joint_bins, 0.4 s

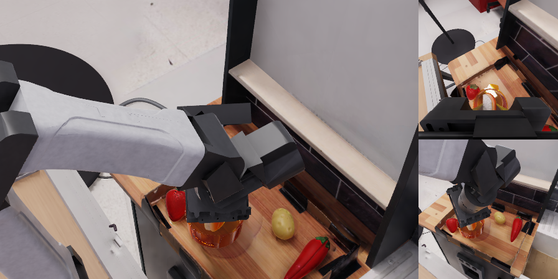R joints -13 78 44 -41 -37 -65, 253 13 47, 34 54 -77, 84 -54 -2, 28. Camera -57 -381 784, 40 52 -76, 79 -61 0

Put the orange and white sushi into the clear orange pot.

128 130 124 135 128 128 0
